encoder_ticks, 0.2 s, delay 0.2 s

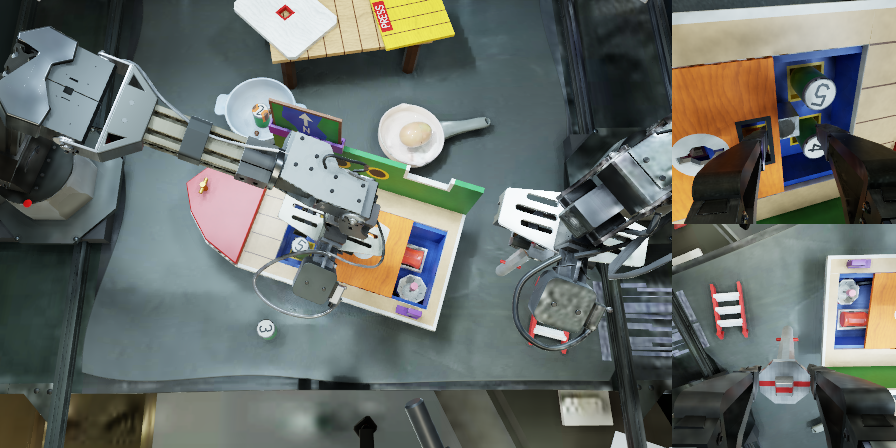R joints 32 -14 19 0 84 -38, -154 -231 218, -1 0 -100, 33 94 -1, 38. L joints -13 34 -14 1 84 93, -91 35 63, 7 22 -97, 30 93 24, 35. Camera -313 20 825, 30 -1 -95, 0 -100 1
2408,1892,2262,2053,3000,1616,38,1900,2434,1888,2059,3004,3107,35

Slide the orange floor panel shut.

2408,1892,2262,2053,3000,1616,27,1900,2422,1906,2059,2987,3107,35
